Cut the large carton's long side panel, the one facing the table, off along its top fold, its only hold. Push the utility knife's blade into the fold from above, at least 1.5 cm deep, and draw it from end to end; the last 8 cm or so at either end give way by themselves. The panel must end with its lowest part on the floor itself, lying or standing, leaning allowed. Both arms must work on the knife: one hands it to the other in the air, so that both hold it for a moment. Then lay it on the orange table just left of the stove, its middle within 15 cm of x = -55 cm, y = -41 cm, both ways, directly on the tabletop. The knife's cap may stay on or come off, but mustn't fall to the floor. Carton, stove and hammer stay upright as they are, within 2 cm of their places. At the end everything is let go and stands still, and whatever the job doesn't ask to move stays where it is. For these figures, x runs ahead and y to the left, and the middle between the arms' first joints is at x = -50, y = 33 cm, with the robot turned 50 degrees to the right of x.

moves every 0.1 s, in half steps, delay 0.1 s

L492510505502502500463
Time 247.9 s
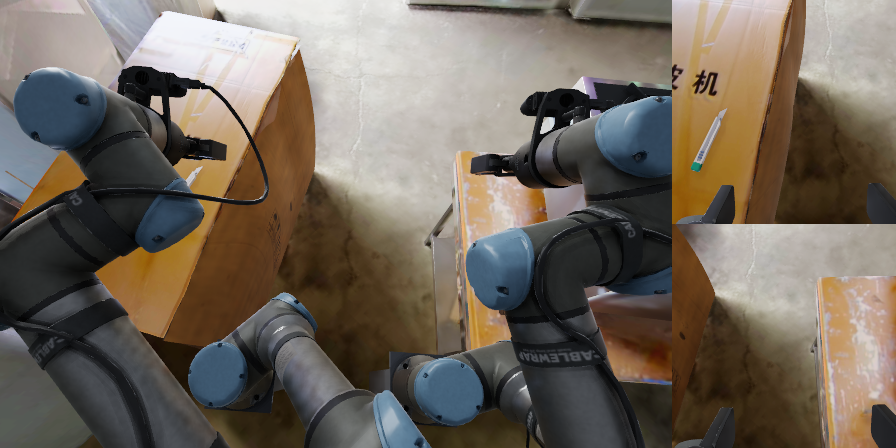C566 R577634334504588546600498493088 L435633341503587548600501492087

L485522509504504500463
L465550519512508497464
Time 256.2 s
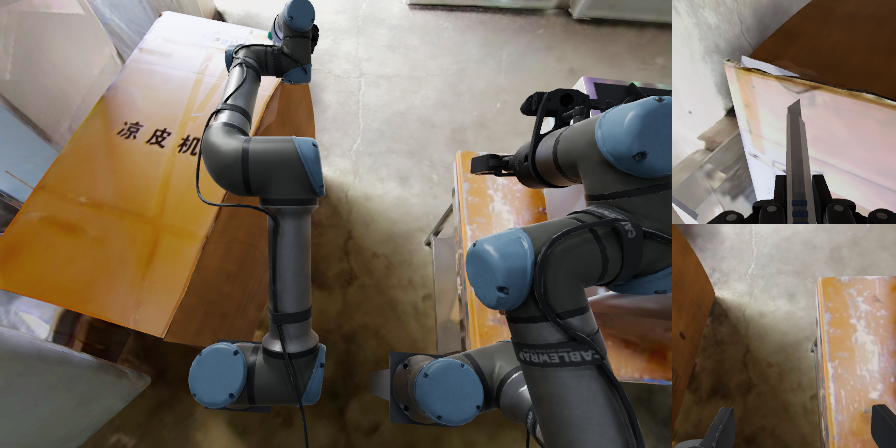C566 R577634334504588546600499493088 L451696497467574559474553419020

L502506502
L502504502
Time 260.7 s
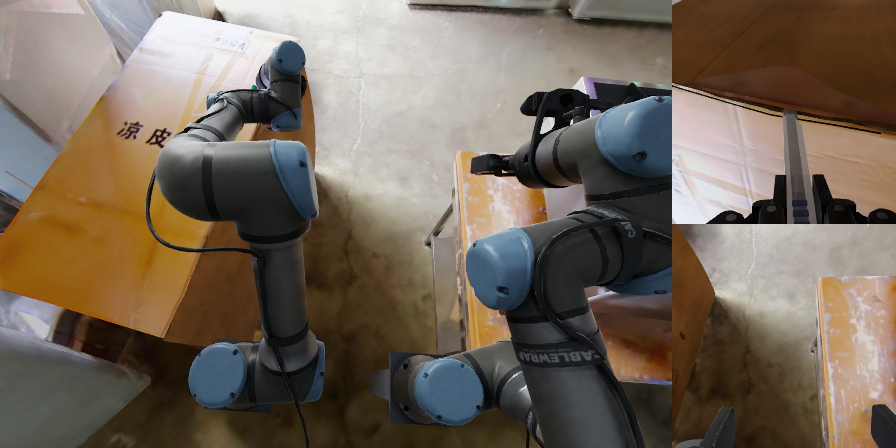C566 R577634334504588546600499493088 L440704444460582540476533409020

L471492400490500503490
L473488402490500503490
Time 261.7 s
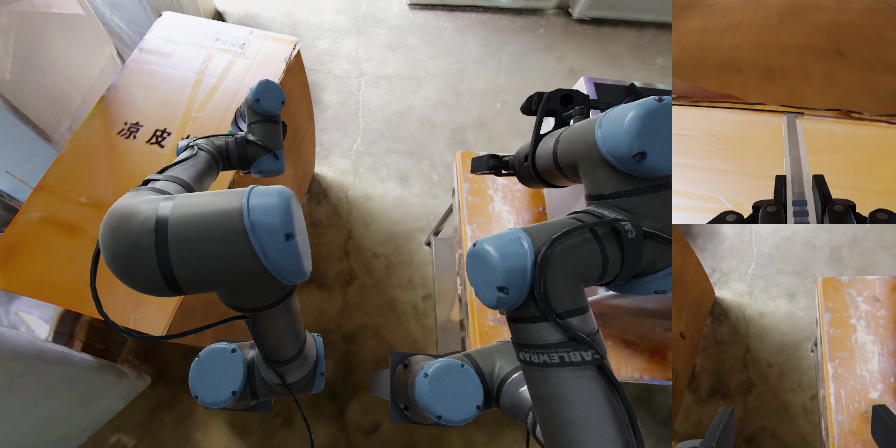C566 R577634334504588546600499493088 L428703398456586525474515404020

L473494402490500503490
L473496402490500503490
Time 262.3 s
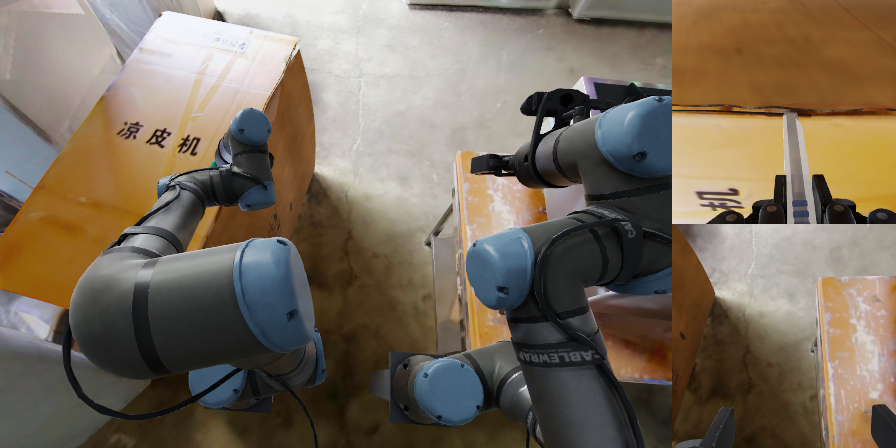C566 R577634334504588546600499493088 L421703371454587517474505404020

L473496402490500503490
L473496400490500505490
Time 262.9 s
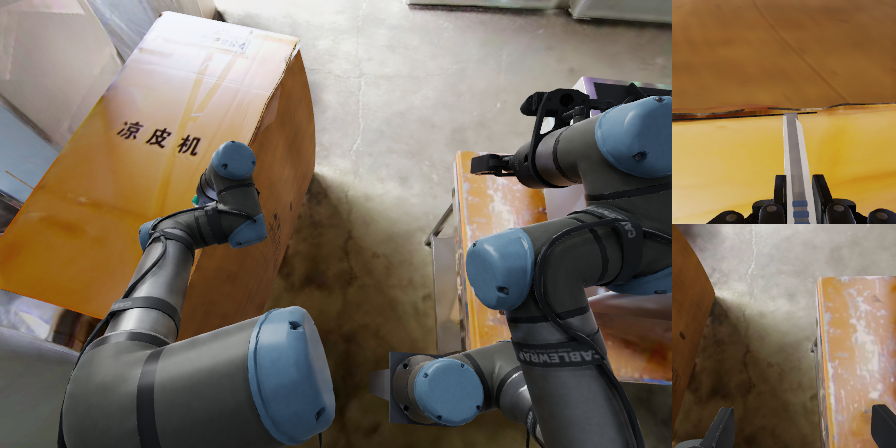C566 R577634334504588546600499493088 L413703343452587507474494404020

L473498402490500505490
L473498404490500503490
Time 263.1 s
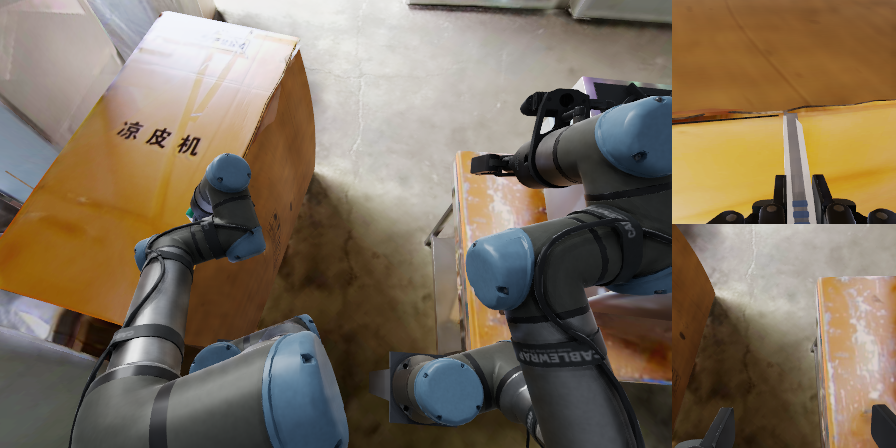C566 R577634334504588546600499493088 L411703335451587505474490404020

L475500404490500503490
L475500408490500503490
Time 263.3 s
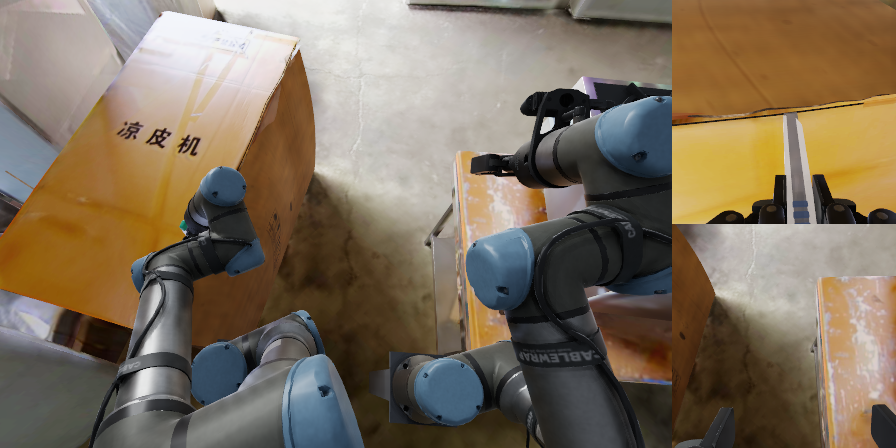C566 R577634334504588546600499493088 L409703326450587502474487404020

L478500415492500503490
L478500419492500503490
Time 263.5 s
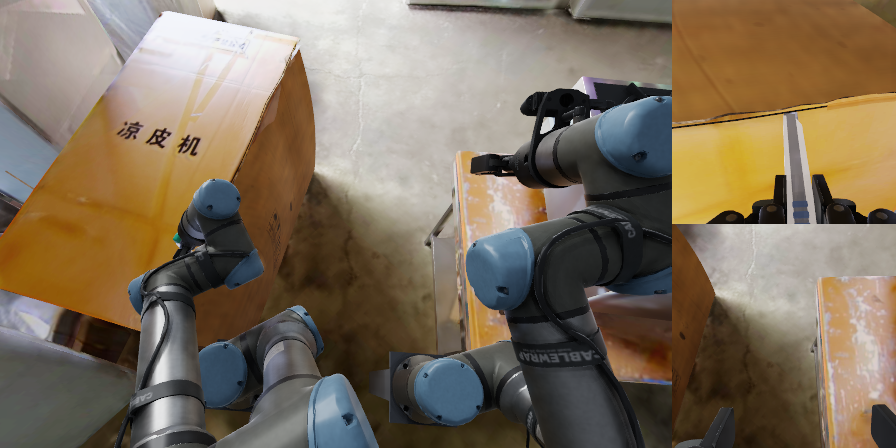C566 R577634334504588546600499493088 L406703317449586499474484405020

L478500425492500503490
L481500427492500503490
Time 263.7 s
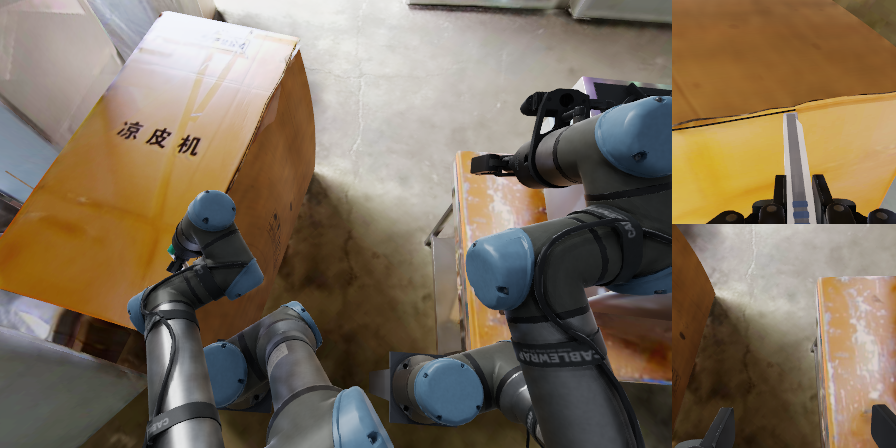C566 R577634334504588546600499493088 L404703310449586497474481405020

L481500431494500502490
L483500433494500502490
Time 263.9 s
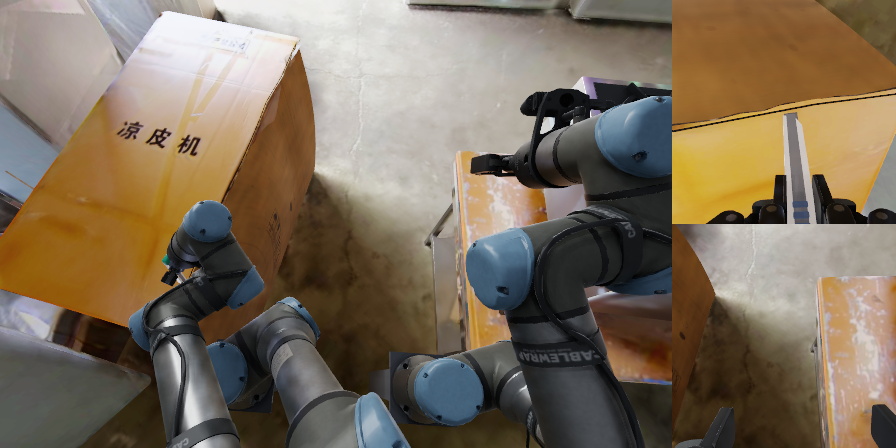C566 R577634334504588546600499493088 L403703303448585495475478406020

L486502443494500502490
L488500451
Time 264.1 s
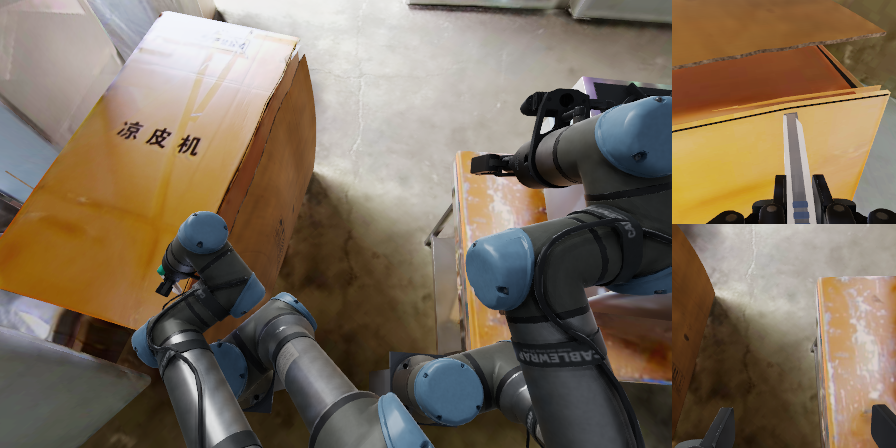C566 R577634334504588546600499493088 L401703297447585493475476406020

L490500467496500500490
L492498479
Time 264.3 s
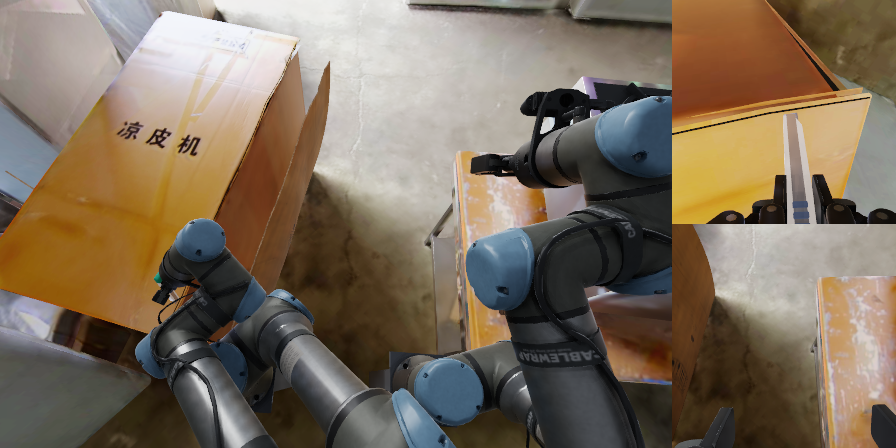C566 R577634334504588546600499493088 L400703293447584491475475407020

L498486496
L500472504
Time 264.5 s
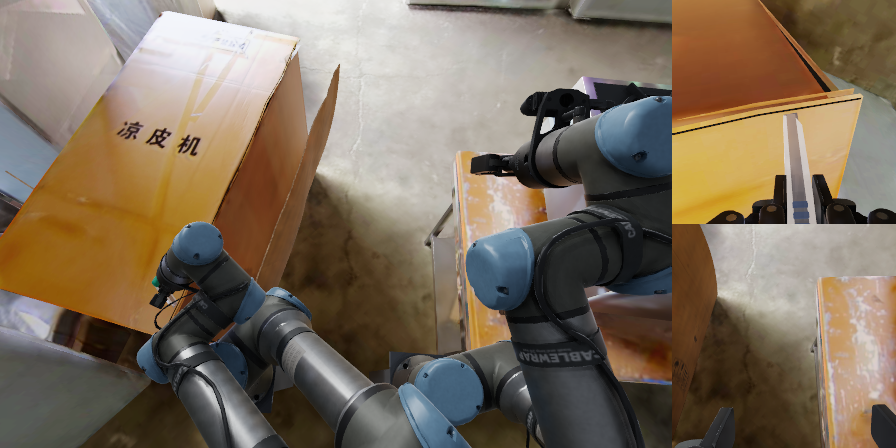C566 R577634334504588546600499493088 L400703291447585491475474407020

L503442516
L503420520
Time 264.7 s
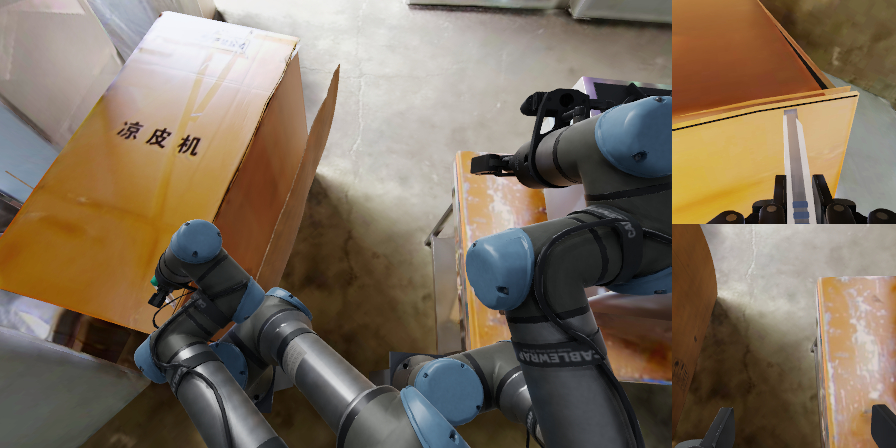C566 R577634334504588546600499493088 L400701292448585490475474407020

L503424520
L503446516
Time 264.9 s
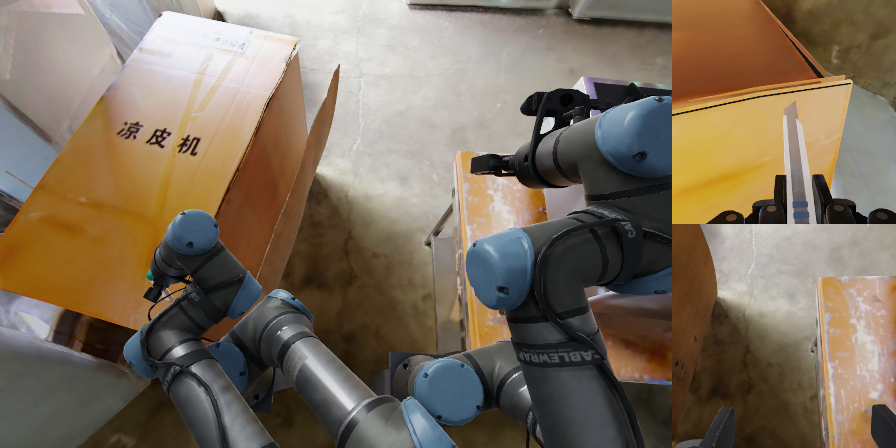C566 R577634334504588546600499493088 L400693294447585490475474407020

L501476508
L500486504
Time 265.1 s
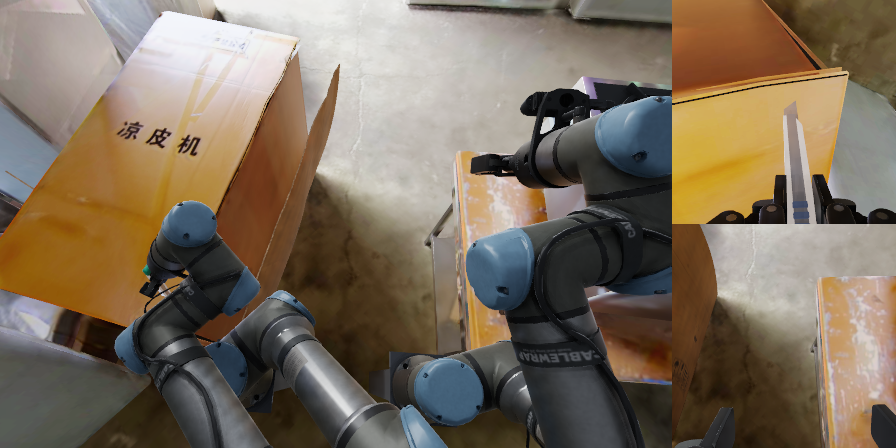C566 R577634334504588546600499493088 L401690295447585491475474407020

hold
hold
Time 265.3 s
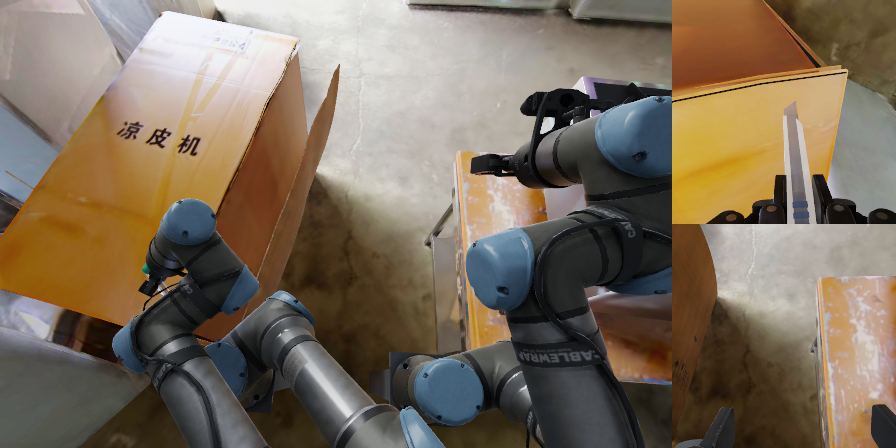C566 R577634334504588546600499493088 L401689295447585490475474407020

L498496500
L498496500
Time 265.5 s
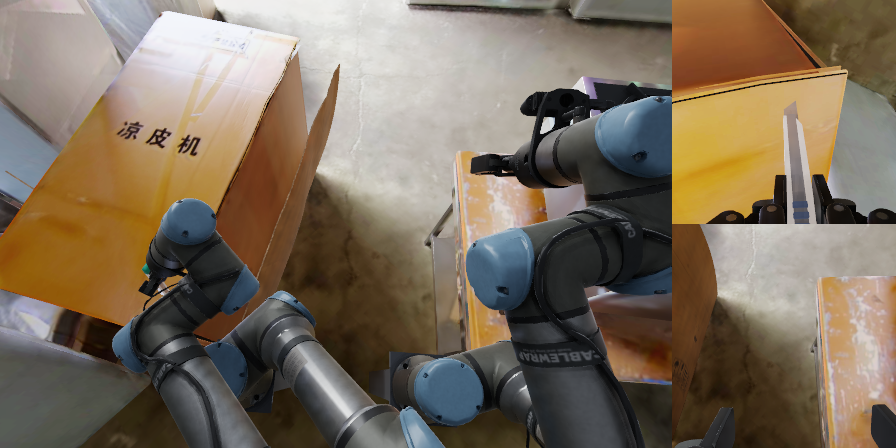C566 R577634334504588546600499493088 L401689295447585490475474407020

hold
hold
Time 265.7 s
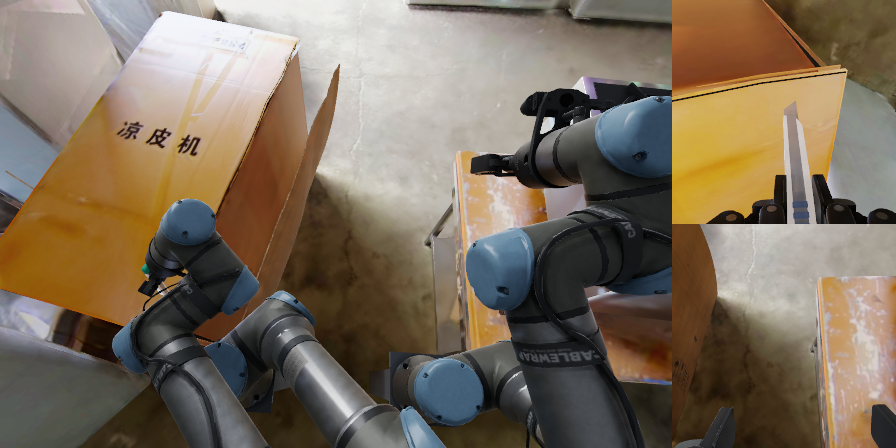C566 R577634334504588546600499493088 L400689295447584491475474407020

hold
R494504504496504502463 L511500507502498498490
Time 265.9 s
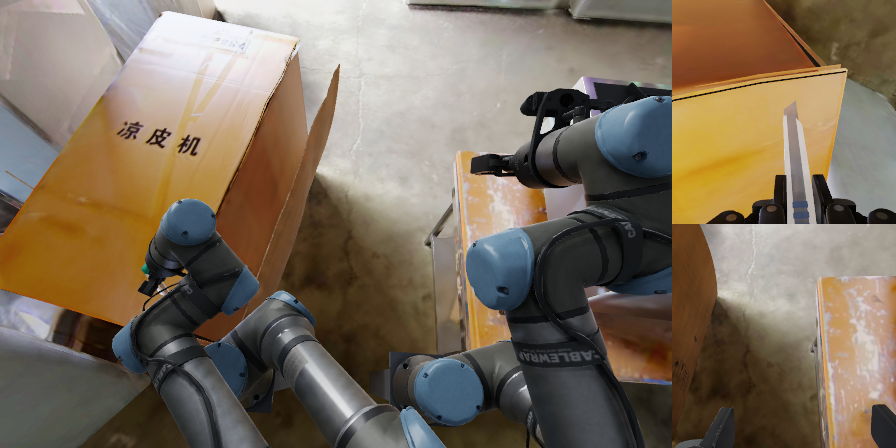C566 R577634334504588546600499493088 L400689295447584491475474407020

R488510507494506504463 L523500512504494494490
R471522516487516509464 L556500528505488484490
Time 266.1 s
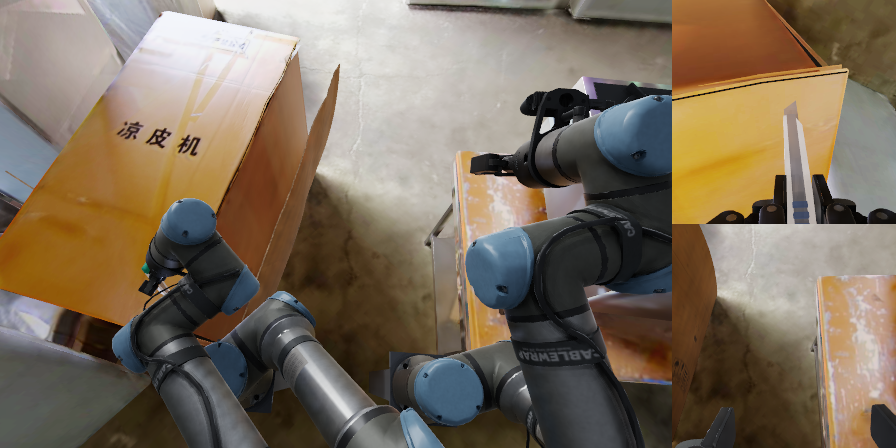C566 R576635335504589545600499492080 L401688296448585491475475406020

R460532523481522513479 L581498538506482475490
R442544534471534518493 L612496554510478467490
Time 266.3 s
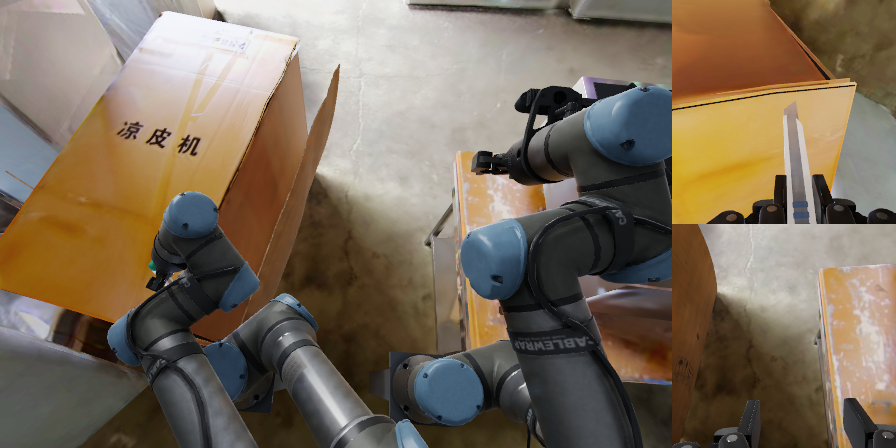C566 R574637336504591541599502487054 L407688298453588490478478405020

R433552541467538520500 L627496561513474461490
R425556544464542523500 L637496566513472459490
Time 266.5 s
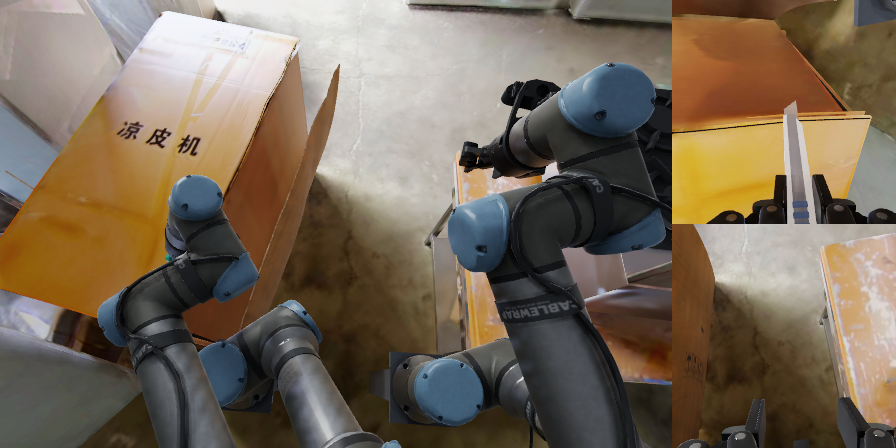C566 R568641339502595533597506476051 L417688303463592491483483403020

R425558544464542525500 L637498566513470457490
R425558544464544525500 L637498566511470459490
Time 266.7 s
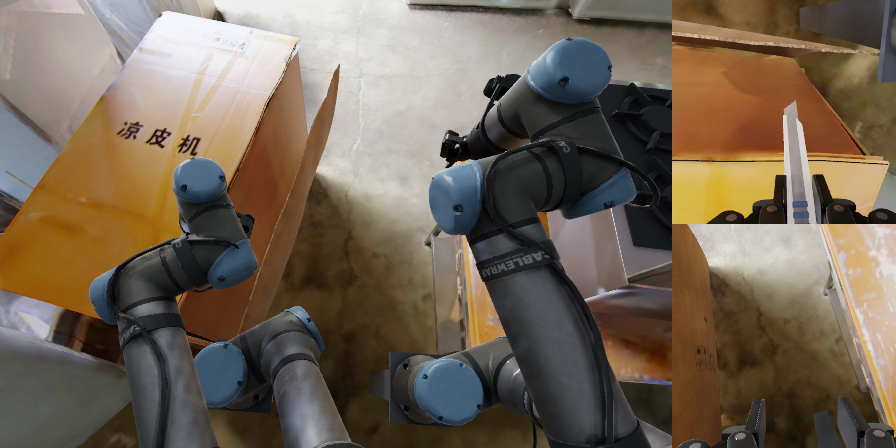C566 R561646343499598521592509463051 L430687310477597492490490401020

R425558546464544525500 L637496566513470459490
R425556546462542525500 L637494566513472459490
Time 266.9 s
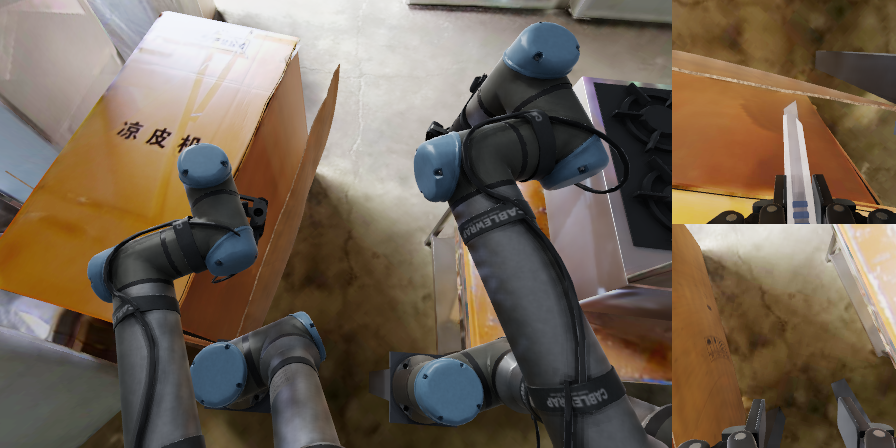C566 R555651347493599511585511449051 L442687316490599495499494400020

R425556546462542525500 L637496566513472459490
R425556544464542523500 L637496566513472459490
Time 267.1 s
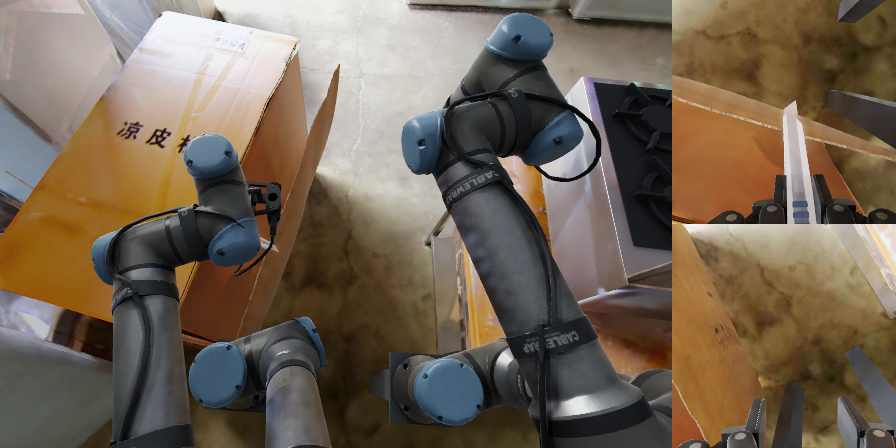C566 R548656352486599500577511437051 L455686322504600499507498400020

R425558544464542523500 L637494568513472459490
R430558535469536520500 L635492566513472459490
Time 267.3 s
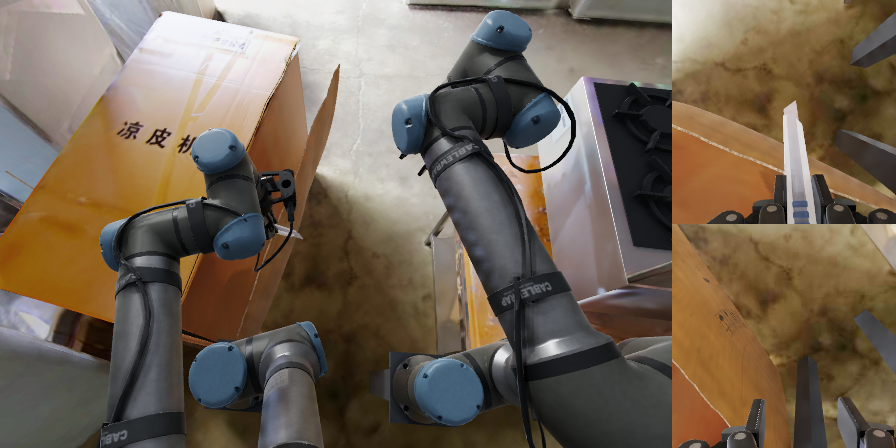C566 R541662355478597491567508426051 L467686328517599504516501401020

R434560529473532518500 L635494568513472457490
R443562510483522511500 L635496566513470459490
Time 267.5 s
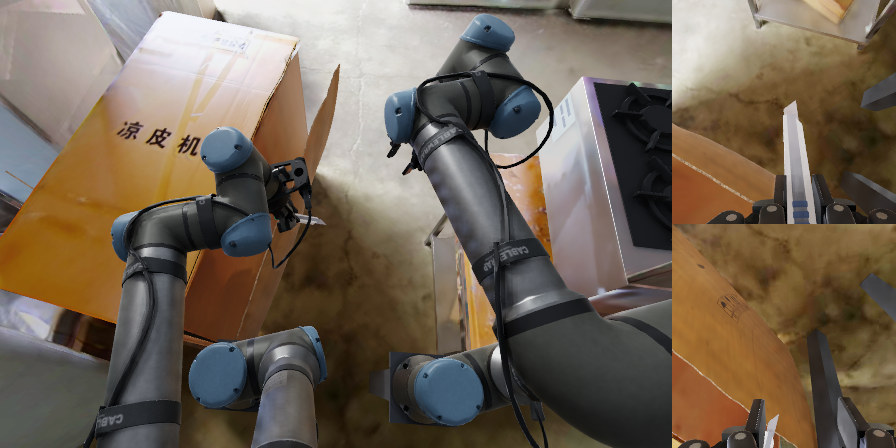C566 R534667359470594484557505418051 L480685334529595510525503403020

R446568498488514507500 L637496566511470457490
R455568483494506502500 L623496557509474463490
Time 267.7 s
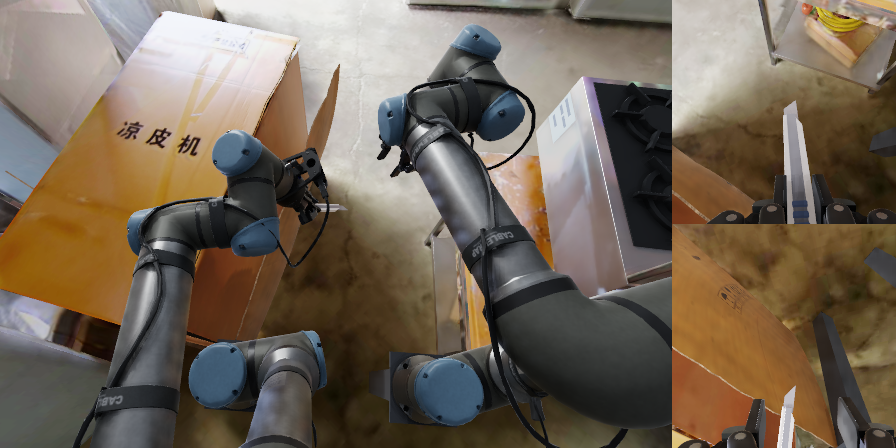C566 R529673360466592482551502414051 L492684341540590518535503406020

R458566481 L608498550508478467490
R466560480 L573500533506486479490
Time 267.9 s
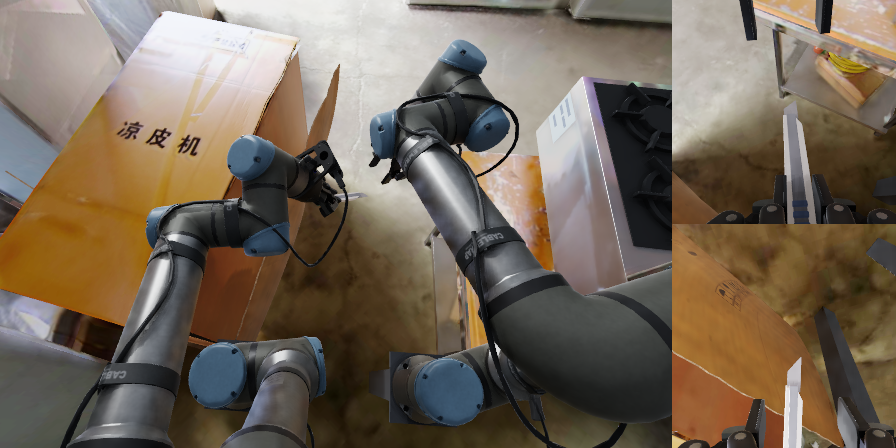C566 R525679358465592481550501413051 L503683346549584524543502410020

R471556484 L550502522503490486490
R479544488 L519502509502496494490
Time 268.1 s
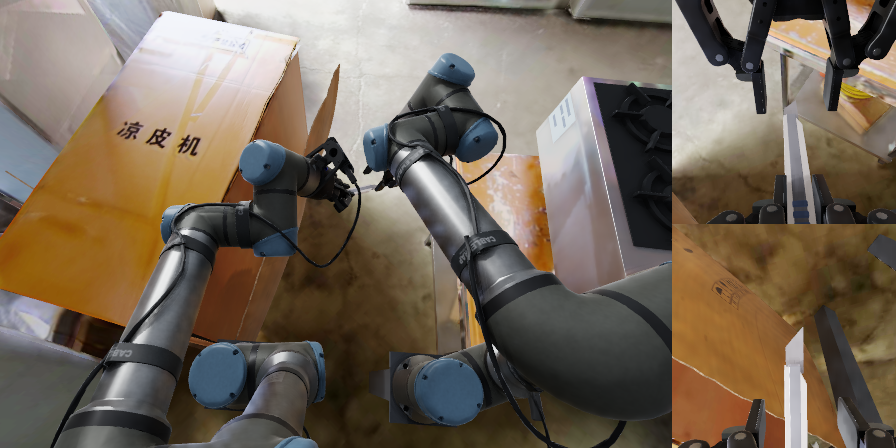C566 R522684357465591481550501413051 L510683350553580529547501412020

R483536491 L508504501
R492522495 L500504498
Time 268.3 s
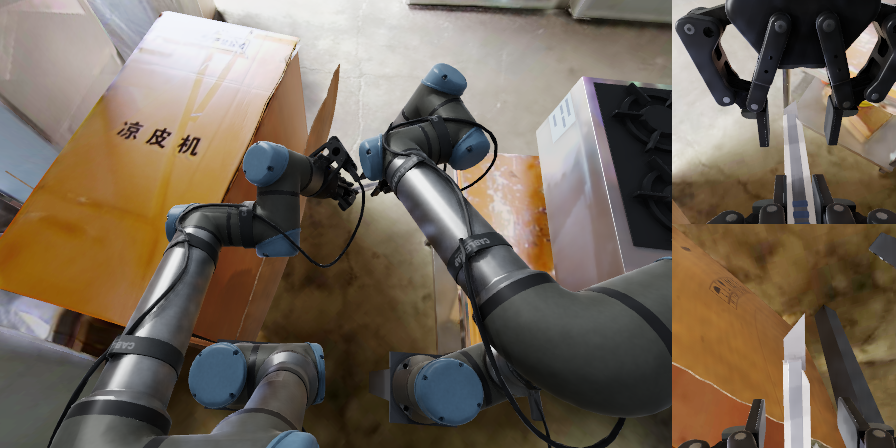C566 R520688355465591481550501413051 L512683351554579530548500412020

R494516496
R498508498
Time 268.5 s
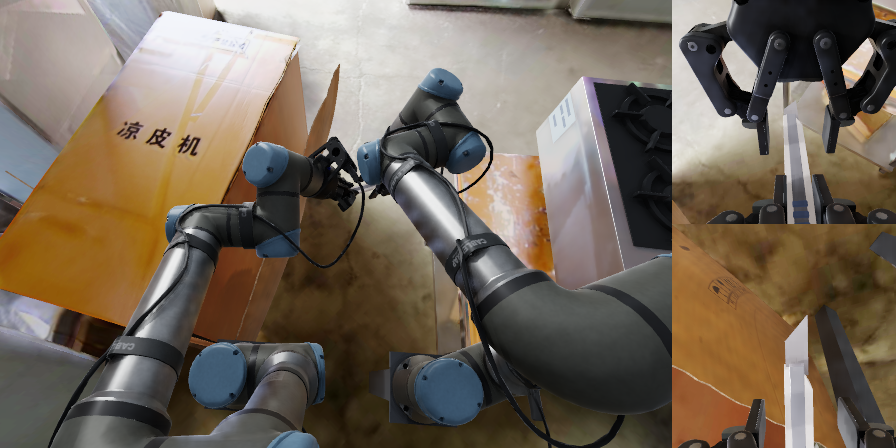C566 R519690355465591481550501413051 L512683350554579530548500412020

R498506500
hold
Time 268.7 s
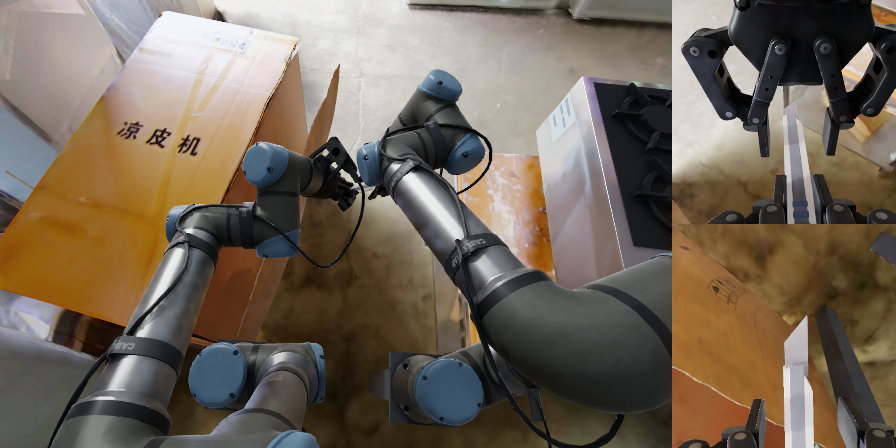C566 R519690355465591481550501413051 L512683350554579530548500412020

hold
hold
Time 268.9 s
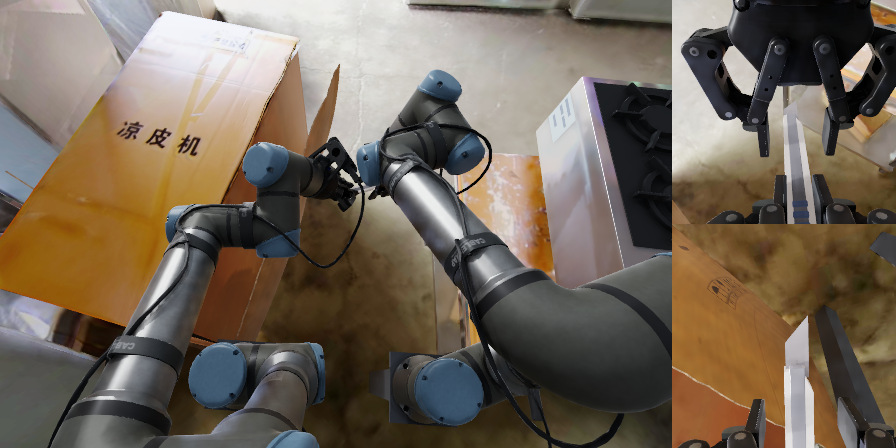C566 R519690355465591480550501413051 L512683350554579530548500412020

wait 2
R500498500500500500460
R502494502500500500460
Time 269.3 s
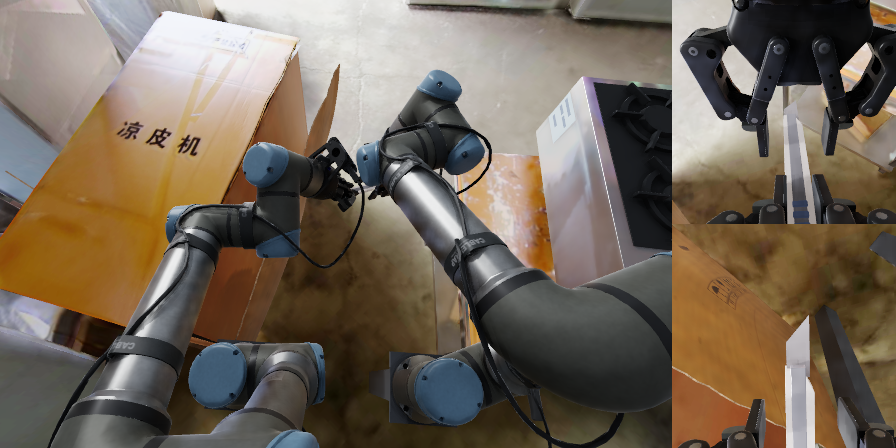C566 R519690355465591480550501413050 L512683350554579530548500412020

R502494502500500500460
R500496502502500500466
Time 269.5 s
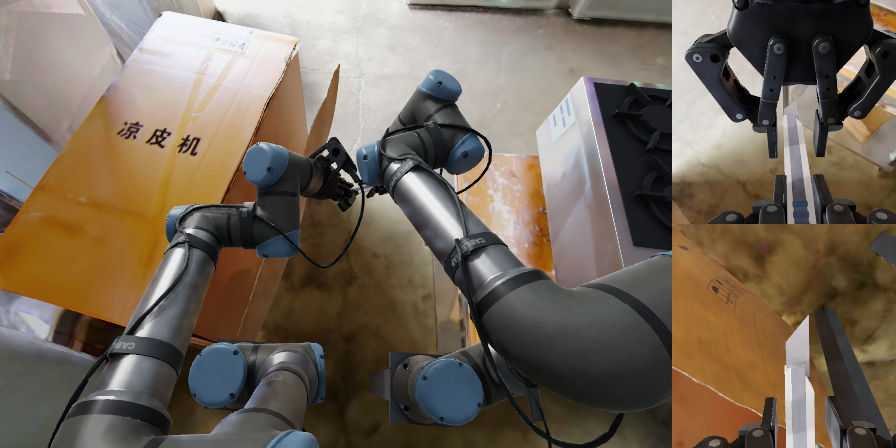C566 R519690355465591480550501413028 L512683350554579529548500412020

R500500500500500500480
R500500500500500500480
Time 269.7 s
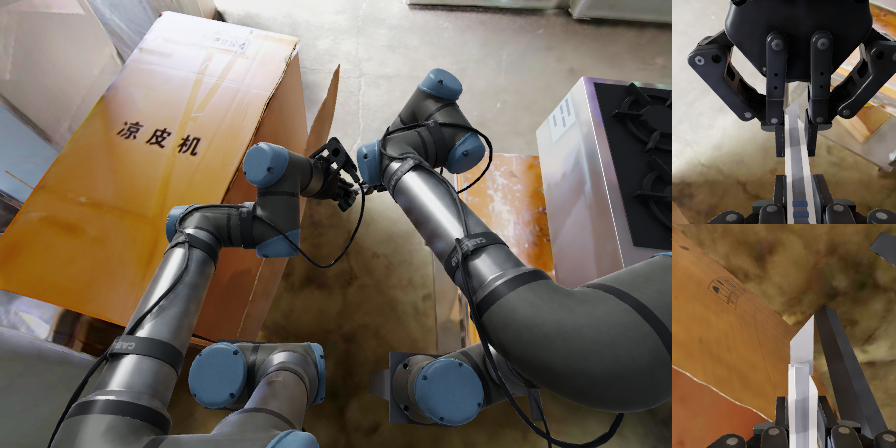C566 R519690355465591481550501413020 L512684350554579529548500412020

R502498500500498500480
hold
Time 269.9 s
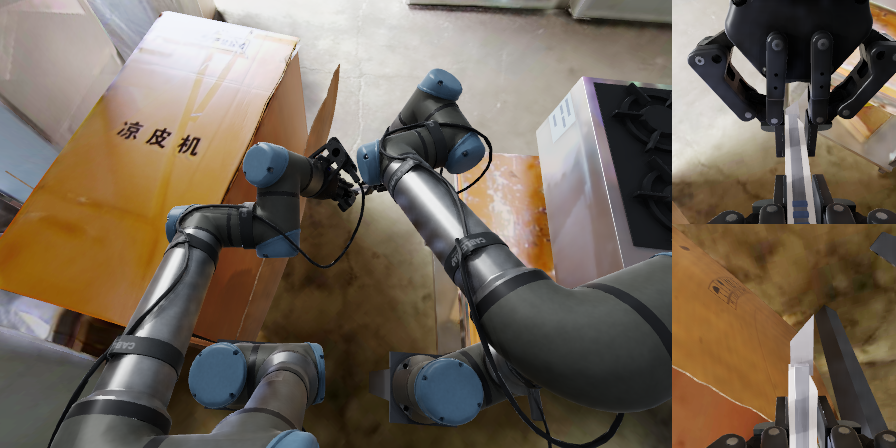C566 R519690355465591481550501413020 L512684350554579529548500412020

hold
hold
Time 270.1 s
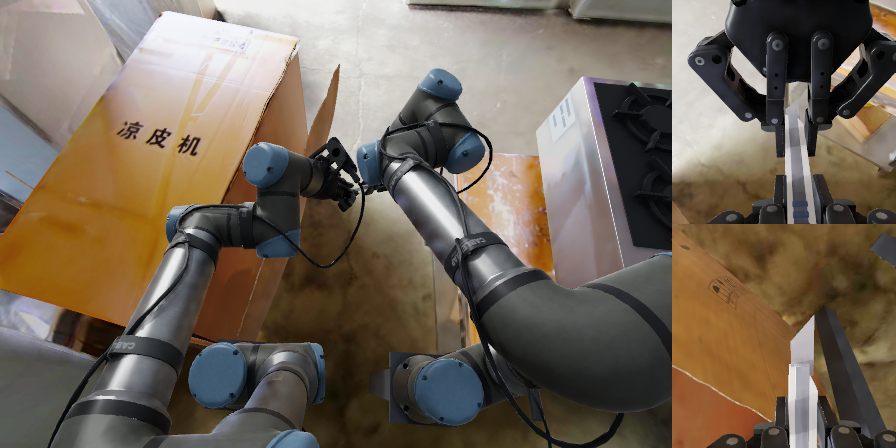C566 R519690355465591480550501414020 L512684350554579529548500412020

L500500500500500500540
L500498500500500500540
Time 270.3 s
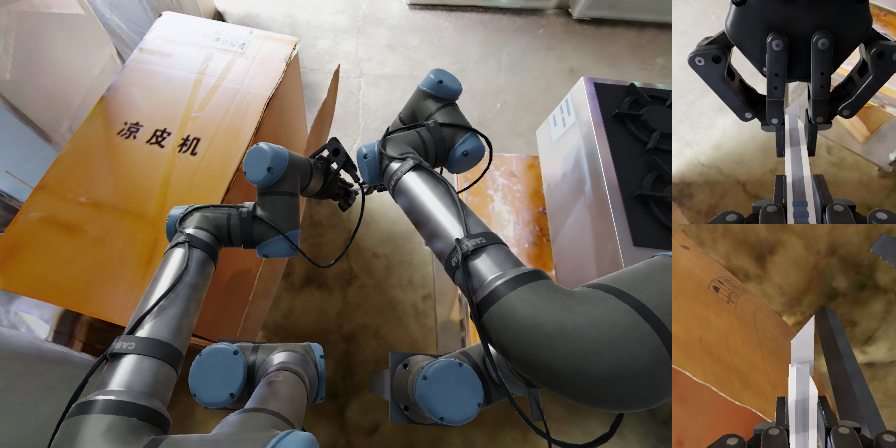C566 R519690355465591480551501414020 L512684350554579529548500412020

R506502504 L496494496500500500540
R513506509 L492488495500500500530
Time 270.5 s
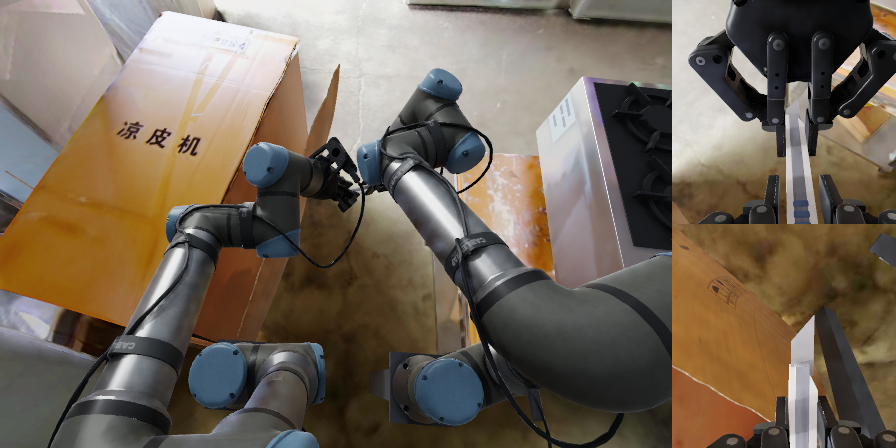C566 R520690355465592480551501414020 L512683350554579529548500412036

R534518520 L481472491500500500517
R548526529 L475460488500500500505
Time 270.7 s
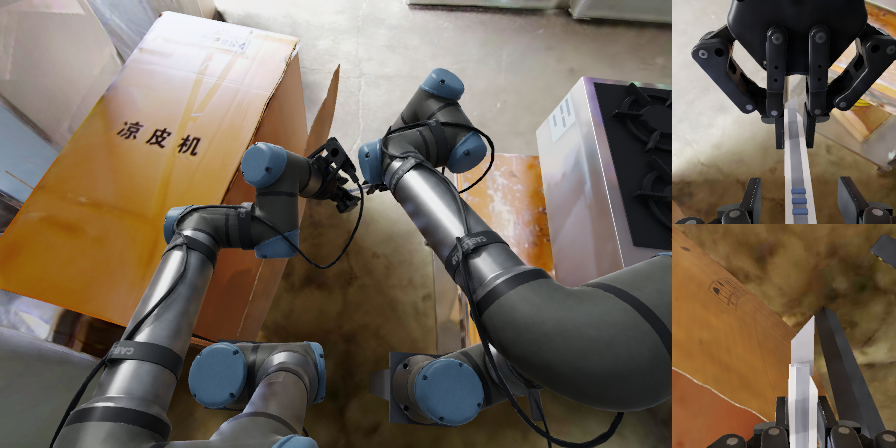C566 R521690356465592481551501414020 L511682349554579529548500412057

R575538535502498498490 L465446483
R591546533504494496490 L460440479
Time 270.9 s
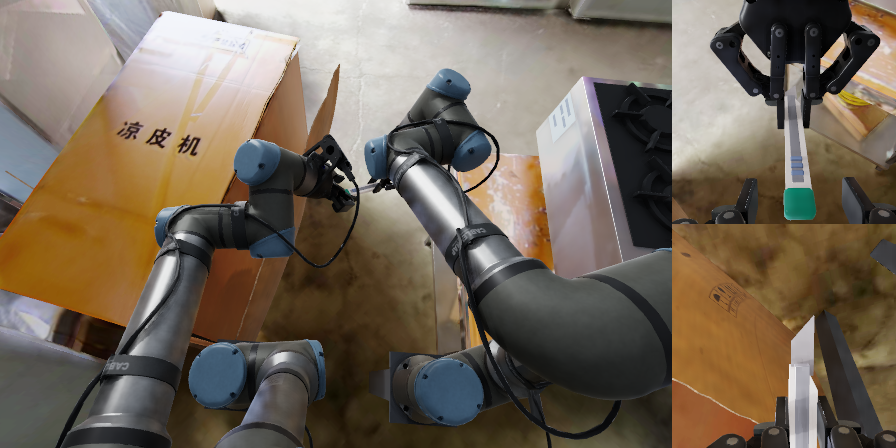C566 R526693359465592481551501414020 L508679348554579529548499412059

R618556527508486493490 L460440481
R630560522509480491490 L467446482
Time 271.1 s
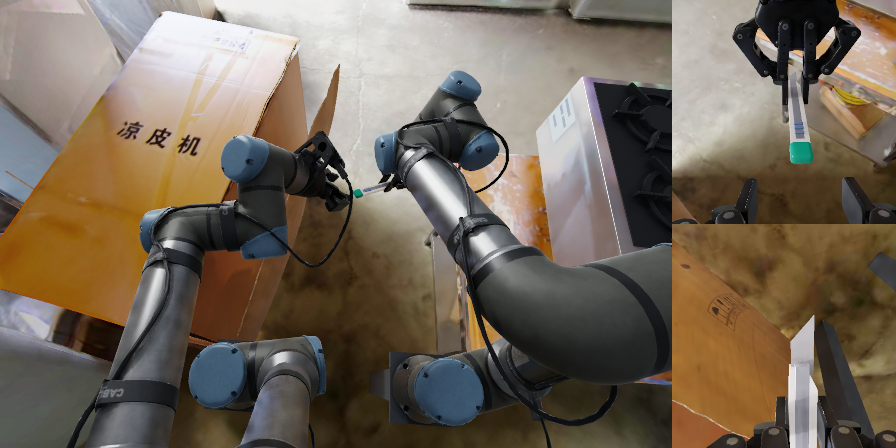C566 R535697362467592481553502415020 L504673346554579529548500412059

R644564517511474489490 L477464488
R646568515511474487490 L485474491
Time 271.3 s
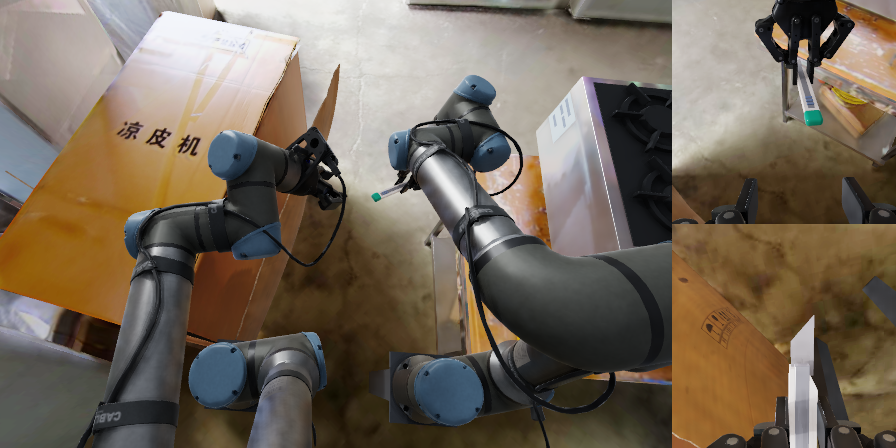C566 R547703364471594482559503419020 L501669345554579529548500412059

R649568513513474487490 L494488496
R647570513513474489490 L498492500
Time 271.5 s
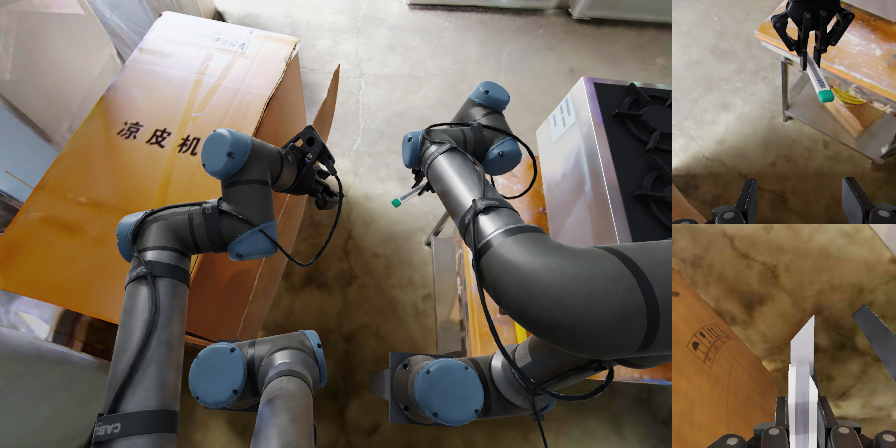C566 R561708365476596484565504424020 L500667344554579529548500412059

R649568513513474489490
R649570513511474489490
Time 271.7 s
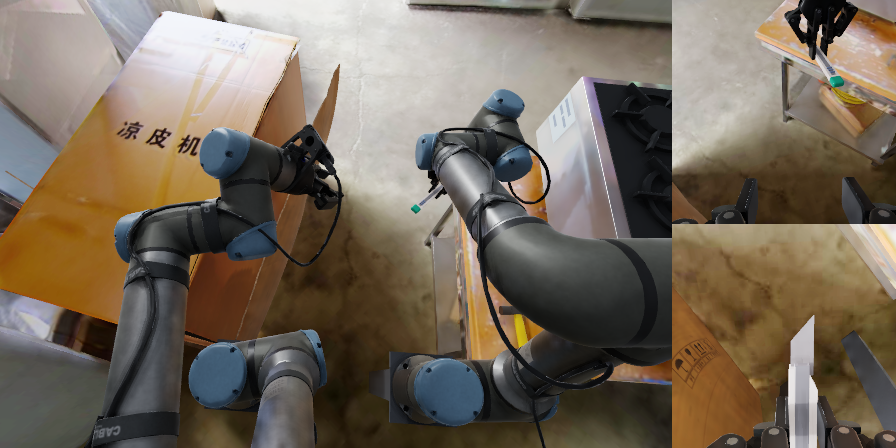C566 R574714366481597486572504430020 L500667344554579529548500412059

R649568513511474487490
R648568515513474487490
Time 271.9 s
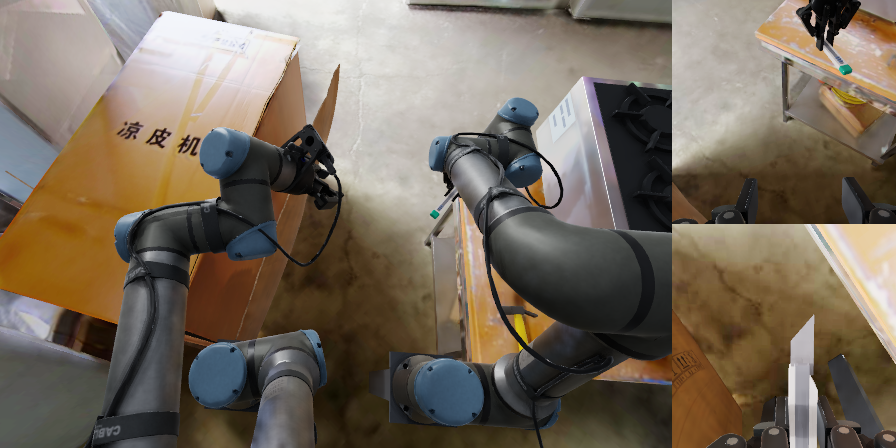C566 R588721368485598488577504437020 L500667344554579529548500412059

R648566515513474487490
R648566515513474489490
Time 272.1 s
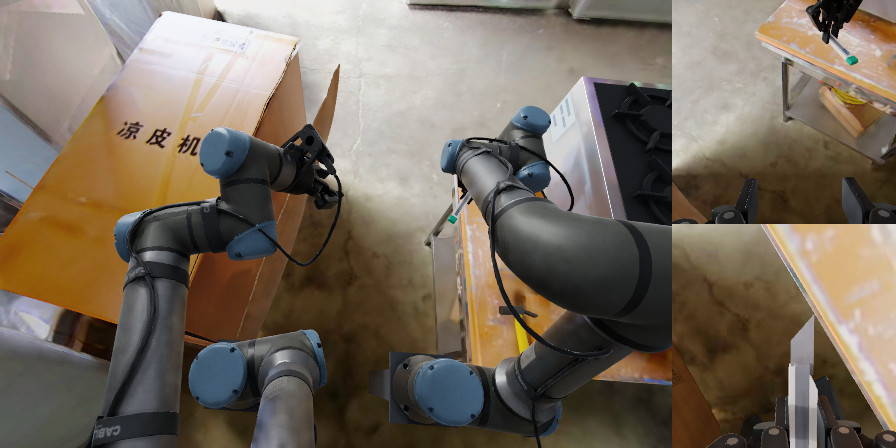C566 R602727369490599492582503443020 L500667344554579529548500412059

R641570514511474489490
R633572514511476489490
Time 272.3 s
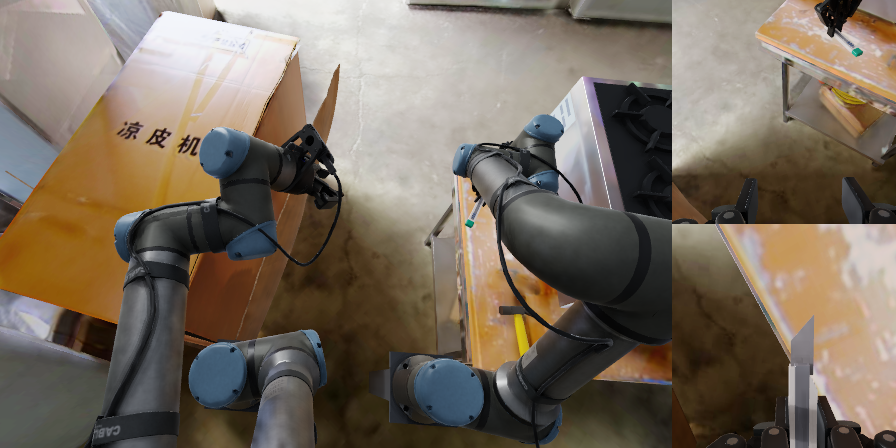C566 R615732370495600495587502451020 L500667344554579529548500412059

R605582510507484491490
R583590510506488494490
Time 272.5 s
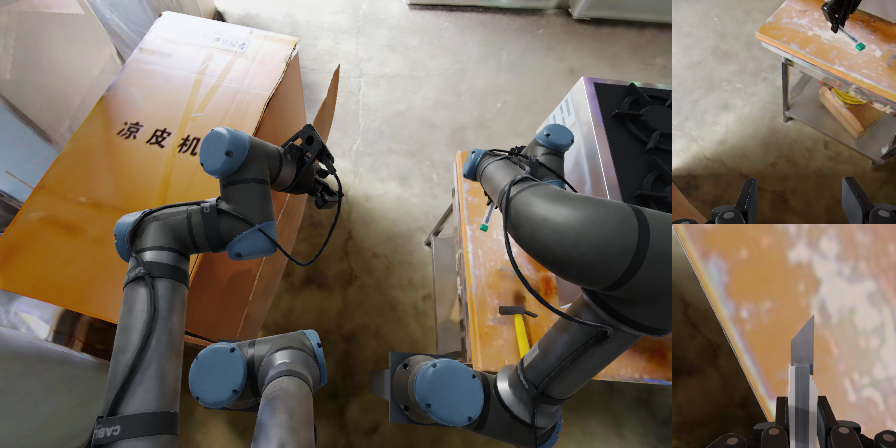C566 R627739371498600498590501457020 L500667344554579529548500412059

R551594506502494498490
R534590505
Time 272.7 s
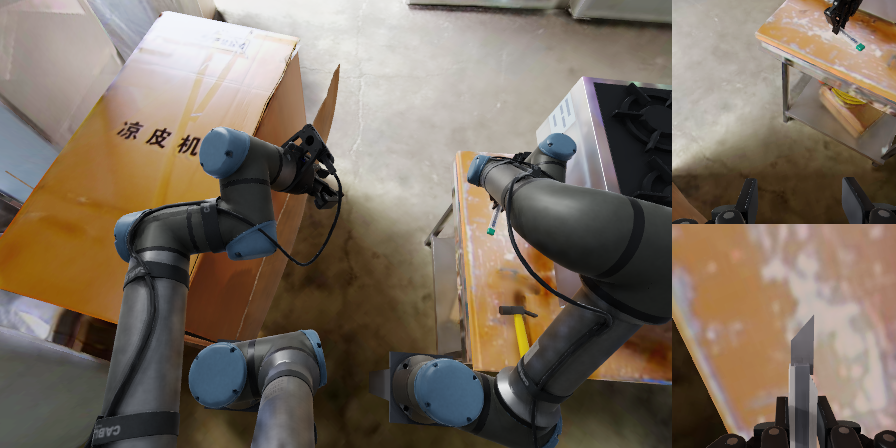C566 R634747372500600500592500460020 L500667344554579529548500412059

R516564503
R510544501
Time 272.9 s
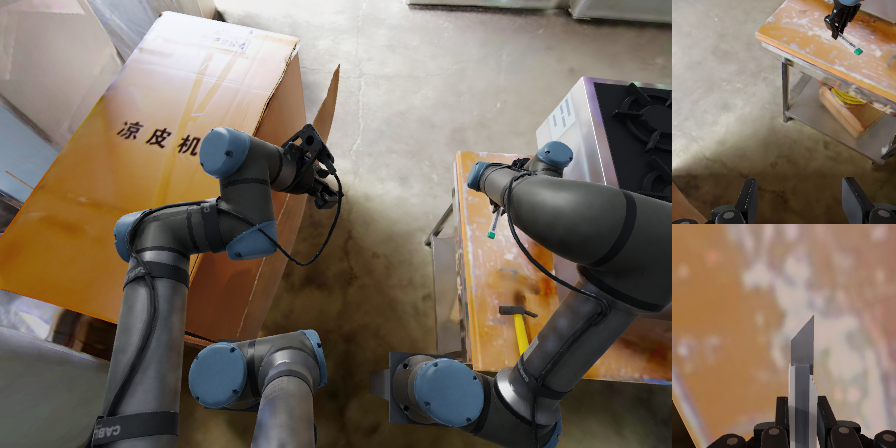C566 R637755373500600500592500461020 L500667344554579529548500412059

R504518500
R502510500
